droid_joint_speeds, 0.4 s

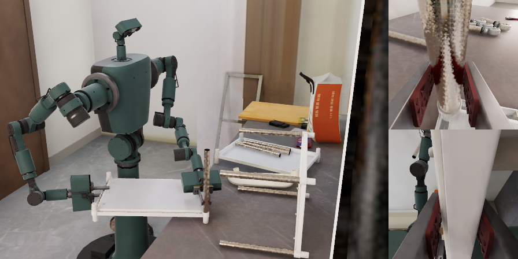R joints 38 -107 104 78 126 -76 110, 22 -231 42, 87 50 -1, -1 0 -100, 21. L joints -104 -131 139 -41 17 11 -4, 473 -255 92, 47 -82 -32, -87 -49 1, 21. Camera 942 -1676 929, -32 88 -34, 94 34 0

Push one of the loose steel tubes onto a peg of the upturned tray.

[0.01, 0.00, 0.00, 0.00, 0.00, -0.01, -0.01, 1.00, 0.01, 0.02, 0.02, -0.04, -0.02, 0.02, 0.00, 0.81]
